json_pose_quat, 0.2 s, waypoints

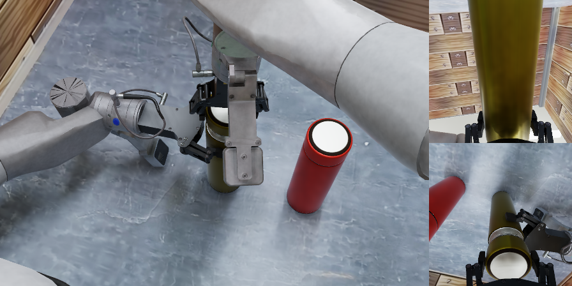R 463 -27 243, 13 6 -99, -34 94 2, 68. L 469 -21 167, 3 -100 9, 100 3 1, 65. Camera 85 -114 865, 46 13 -88, 28 -96 1
{"right": {"position": [0.463, -0.027, 0.243], "rotation": [0.071, -0.171, 0.983, 0.020], "gripper": 0.068}, "left": {"position": [0.469, -0.021, 0.167], "rotation": [0.532, 0.471, 0.481, -0.513], "gripper": 0.065}}

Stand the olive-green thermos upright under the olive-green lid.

{"right": {"position": [0.465, -0.026, 0.235], "rotation": [0.033, -0.171, 0.985, 0.011], "gripper": 0.027}, "left": {"position": [0.468, -0.021, 0.167], "gripper": 0.024}}
